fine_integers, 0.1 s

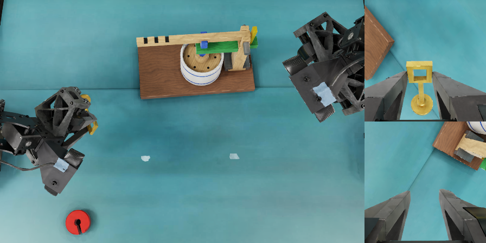R 99 -207 205, 11 27 -95, 80 54 25, 25. L 45 184 95, 26 -51 -82, -60 58 -55, 24. Camera -157 4 837, 27 0 -96, 0 -100 0
9931,-20656,20464,-14170,-27367,-4667,2497,4490,18428,9527,-10702,27377,-9188,2385

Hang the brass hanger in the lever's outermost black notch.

7853,-23658,20623,-17695,-22927,-5605,2598,8051,17517,9996,-15009,26732,-11752,0
